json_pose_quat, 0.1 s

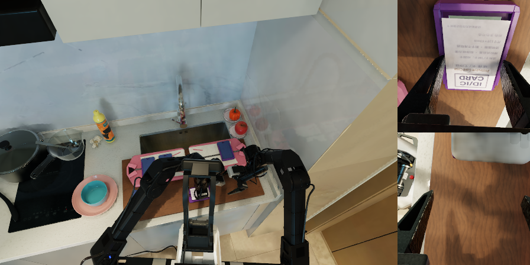R 319 -125 69, -18 72 -67, 97 25 0, 86. L 286 1 40, -1 0 -100, -97 -24 1, 52. Camera -104 2 1071, 57 1 -82, 4 -100 1
{"right": {"position": [0.319, -0.125, 0.069], "rotation": [0.321, -0.560, -0.722, -0.250], "gripper": 0.086}, "left": {"position": [0.286, 0.001, 0.040], "rotation": [0.003, 0.786, -0.618, -0.006], "gripper": 0.052}}

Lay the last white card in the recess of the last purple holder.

{"left": {"position": [0.285, 0.001, 0.037], "rotation": [0.003, 0.789, -0.615, -0.005], "gripper": 0.041}}
